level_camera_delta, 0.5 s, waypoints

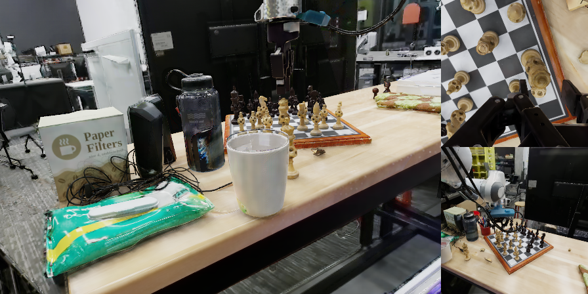R 153 115 752, -1 100 0, -42 0 -91, 43. Camera 266, -3 33 94, 100 9 0

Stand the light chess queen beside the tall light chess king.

R500554502500499499499
